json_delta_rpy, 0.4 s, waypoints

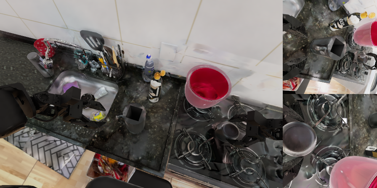R 462 -341 77, 5 49 -87, 100 -9 1, 93. L 309 228 199, 27 -62 -73, -90 -43 3, 54. Camera 163 8 815, 44 14 -89, 31 -95 0

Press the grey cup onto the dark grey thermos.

{"right": {"position": {"x": 3.2, "y": -0.5, "z": 34.2}, "rotation": {"roll": 0.1, "pitch": -0.5, "yaw": 0.0}, "grip": 0.55}, "left": {"rotation": {"roll": 0.0, "pitch": -0.1, "yaw": 0.0}, "grip": 0.59}}
